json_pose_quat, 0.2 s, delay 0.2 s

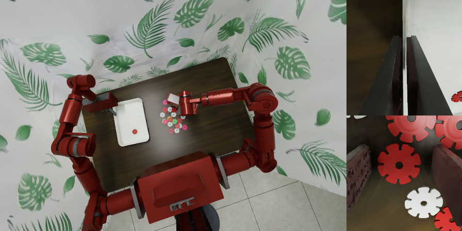R 350 -134 14, 0 0 -100, 62 78 0, 43. L 433 260 36, -35 -13 -93, -8 -98 16, 2. Camera 201 -28 926, 13 -5 -99, -30 -95 1
{"right": {"position": [0.350, -0.134, 0.014], "rotation": [0.000, -0.328, -0.945, 0.002], "gripper": 0.043}, "left": {"position": [0.433, 0.260, 0.036], "rotation": [0.074, 0.980, -0.055, -0.176], "gripper": 0.002}}

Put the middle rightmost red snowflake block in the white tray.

{"right": {"position": [0.350, -0.134, 0.010], "rotation": [0.000, -0.331, -0.944, 0.001]}, "left": {"position": [0.433, 0.261, 0.036], "rotation": [0.074, 0.980, -0.054, -0.176], "gripper": 0.000}}
